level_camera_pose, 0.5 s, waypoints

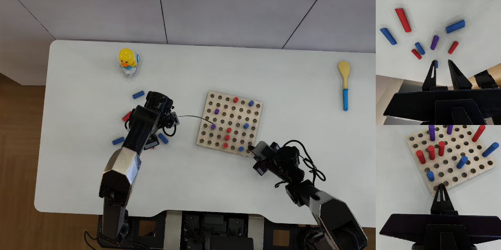R 209 1275 103, -58 64 50, 64 -1 76, 0. L -143 1224 146, -18 98 -1, 37 6 -93, 31. Camera 1302, 0 99 14, 100 0 0
R552819276442564550564499576000 L464806287482598499537506407031

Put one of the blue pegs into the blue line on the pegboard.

L446817285454588484540505408031
